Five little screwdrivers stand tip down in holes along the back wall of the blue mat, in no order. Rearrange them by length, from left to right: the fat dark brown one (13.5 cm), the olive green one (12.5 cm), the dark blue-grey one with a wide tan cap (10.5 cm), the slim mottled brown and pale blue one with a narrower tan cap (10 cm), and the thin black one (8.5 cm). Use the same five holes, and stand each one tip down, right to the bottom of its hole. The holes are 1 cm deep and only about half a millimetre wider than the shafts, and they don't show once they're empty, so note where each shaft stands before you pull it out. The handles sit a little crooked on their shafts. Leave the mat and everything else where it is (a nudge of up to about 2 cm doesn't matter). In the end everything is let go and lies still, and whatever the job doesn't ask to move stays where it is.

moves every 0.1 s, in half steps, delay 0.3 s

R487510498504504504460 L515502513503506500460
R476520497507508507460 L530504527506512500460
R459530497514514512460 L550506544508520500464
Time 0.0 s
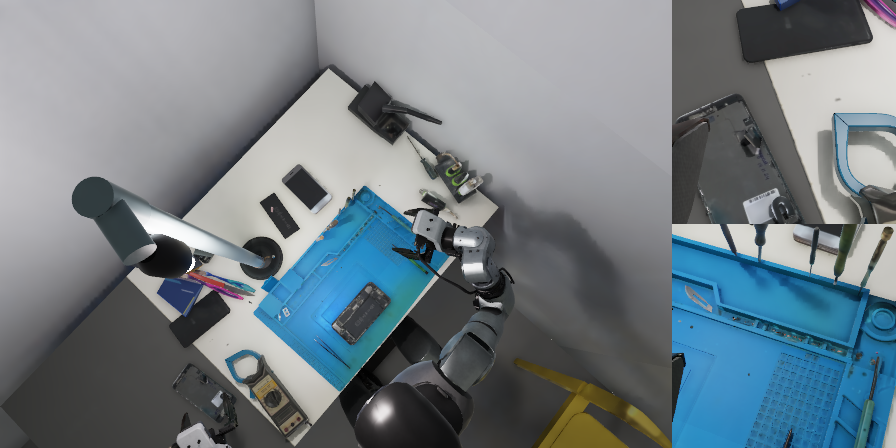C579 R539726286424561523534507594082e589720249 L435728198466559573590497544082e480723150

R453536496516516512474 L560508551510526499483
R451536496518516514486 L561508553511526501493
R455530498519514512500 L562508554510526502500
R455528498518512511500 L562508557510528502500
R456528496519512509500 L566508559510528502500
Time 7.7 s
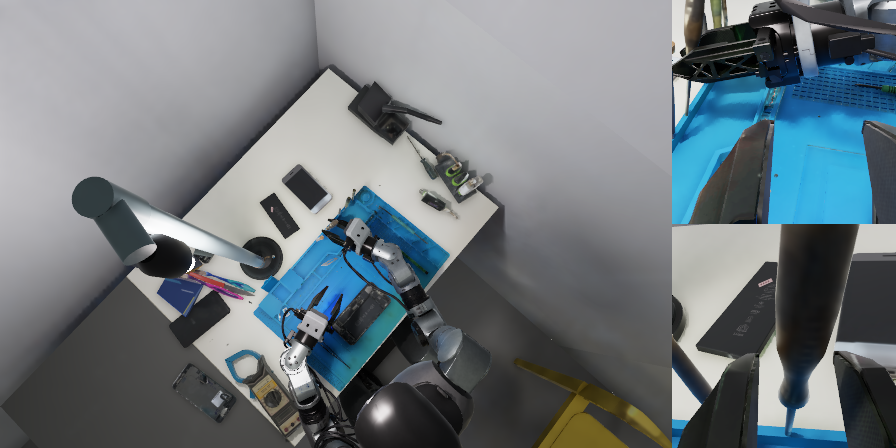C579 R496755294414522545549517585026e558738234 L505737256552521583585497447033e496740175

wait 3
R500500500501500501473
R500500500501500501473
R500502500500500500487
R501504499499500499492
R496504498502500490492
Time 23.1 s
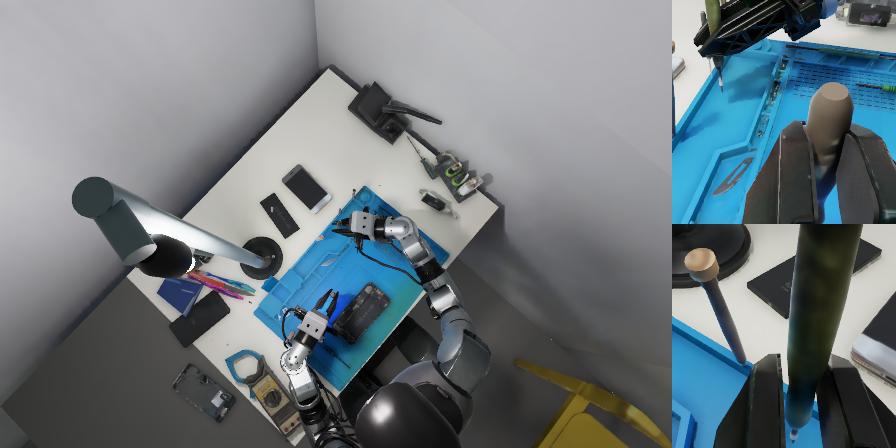C579 R501752293408538508509502600011e565731249 L505737255552521583585497448009e496740175

R480508502
R483508502
R490506501
R491504502
R489504502
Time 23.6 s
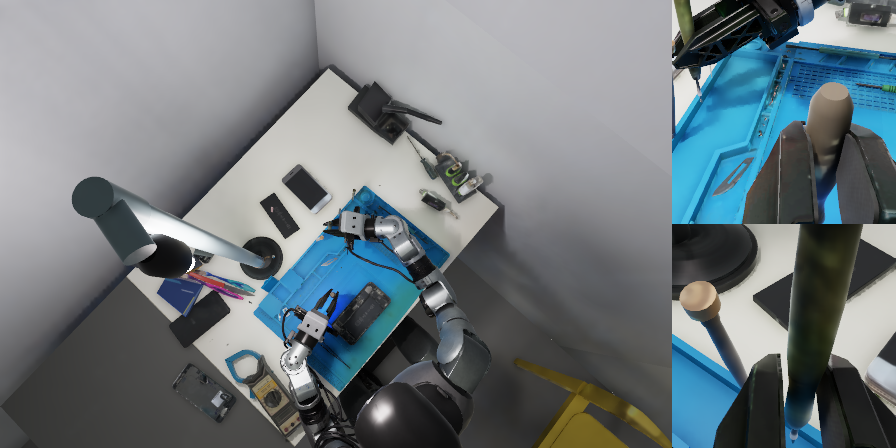C579 R496753292408539506508502600011e561731251 L505737255552521583585497448009e496740175

R484504501
R484504501
R492504500
R496502501
hold
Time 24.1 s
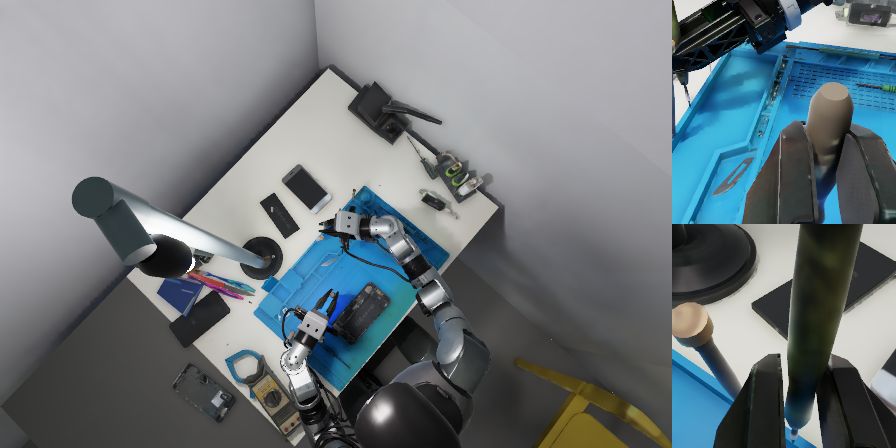C579 R493753293408539507508502600011e559730251 L505737255552521583585497448009e496740175

hold
hold
hold
hold
hold
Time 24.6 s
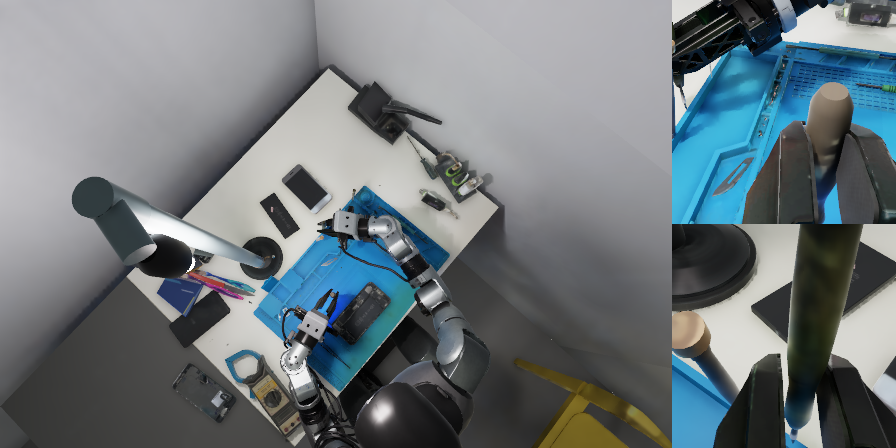C579 R493754293408539506508503600010e558730252 L505737255552521583585497448009e496740175

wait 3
R500500500500500503491
R500502500
hold
R500504500
hold
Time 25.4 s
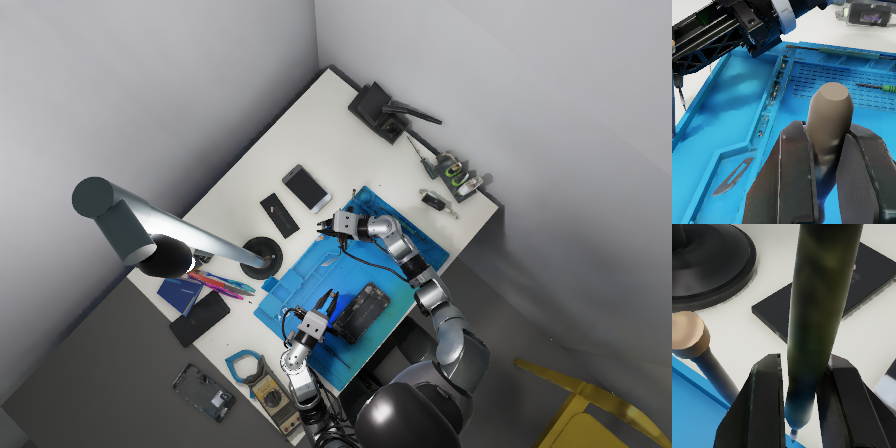C579 R492754293408538507508503600010e558730251 L505737255552521583585497448009e496740175

hold
R499502499
R499502499
hold
hold
